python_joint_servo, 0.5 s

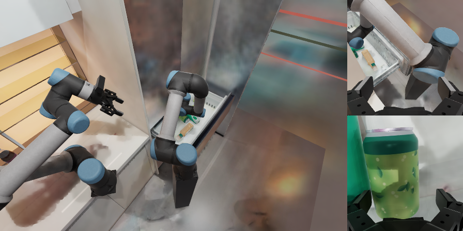R joints -206 -32 105 -166 -81 122, 600 -357 100, 11 11 -99, -52 85 4, 85. L joints -228 -135 122 -111 -122 29, 194 44 758, -7 -70 -71, -99 -1 11, 84. Camera -386 -110 1381, 61 -11 -78, -18 -98 0
right.servo_j([-3.600, -0.551, 1.834, -2.904, -1.418, 2.135])
right.gripper.move(0.085)
left.servo_j([-3.972, -2.350, 2.137, -1.940, -2.126, 0.510])
left.gripper.move(0.084)

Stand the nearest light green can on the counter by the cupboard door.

right.servo_j([-3.594, -0.502, 1.809, -2.929, -1.419, 2.141])
